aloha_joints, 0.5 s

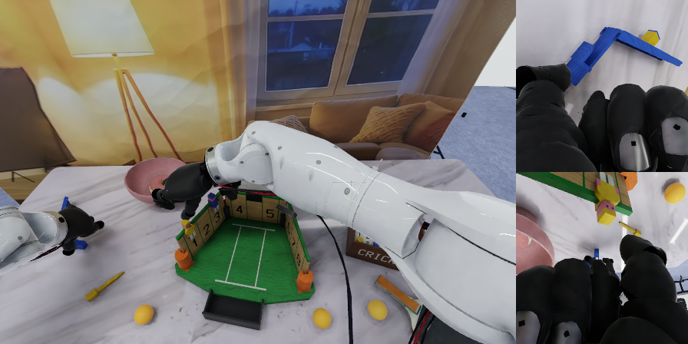R joints -24 -86 12 -50 -25 -41 18, 481 174 198, -29 24 -93, -60 -80 -3, 29, tips -57 -111 190, -46 -149 201, -50 -116 104, -25 -109 113, -14 -106 107. L joints 65 -32 -47 -73 77 -18 -21, 500 494 52, -3 38 -92, 100 -6 -6, 33, tips -24 117 209, -10 148 210, -23 116 122, -2 109 119, 11 106 111. Camera 164 -9 619, 72 1 -69, 0 -100 -2
[1.138, -0.565, -0.826, -1.271, 1.347, -0.308, -0.362, 0.34, -0.024, 0.117, 0.209, -0.010, 0.148, 0.210, -0.023, 0.116, 0.122, -0.002, 0.109, 0.119, 0.011, 0.106, 0.111, -0.416, -1.504, 0.202, -0.881, -0.428, -0.721, 0.308, 0.30, -0.057, -0.111, 0.190, -0.046, -0.149, 0.201, -0.050, -0.116, 0.104, -0.025, -0.109, 0.113, -0.014, -0.106, 0.107]

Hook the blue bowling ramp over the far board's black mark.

[1.135, -0.606, -0.809, -1.211, 1.378, -0.291, -0.330, 0.35, -0.024, 0.117, 0.209, -0.010, 0.147, 0.209, -0.023, 0.116, 0.122, -0.002, 0.110, 0.119, 0.011, 0.106, 0.111, -0.416, -1.504, 0.202, -0.881, -0.428, -0.721, 0.308, 0.34, -0.056, -0.112, 0.190, -0.045, -0.148, 0.201, -0.050, -0.116, 0.104, -0.025, -0.109, 0.113, -0.014, -0.106, 0.107]
